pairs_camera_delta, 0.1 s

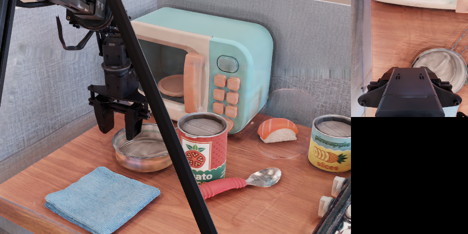R -81 13 757, 1 87 50, 89 22 -40, 35. Camera 411, 0 -88 -48

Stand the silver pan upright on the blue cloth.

position x=+0 y=+8 z=+2 rotation rx=-0.7 ry=+0.0 rz=+0.2 grip=-1
